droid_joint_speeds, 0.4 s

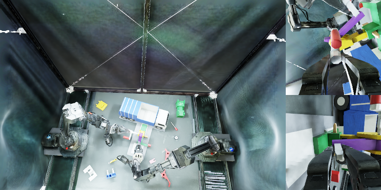R joints 23 51 -17 -62 97 46, -5 7 61, 95 2 -32, 32 -9 94, 12. L joints 32 21 60 46 -84 109, 64 76 134, -25 -97 -1, 40 -10 -91, 20. Camera -218 11 1257, 44 -2 -90, 3 -100 3

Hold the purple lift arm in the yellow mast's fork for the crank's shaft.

[0.00, 0.00, 0.00, 0.00, 0.00, 0.00, 1.00, -0.01, 0.01, -0.01, -0.01, 0.00, 0.00, 1.00]
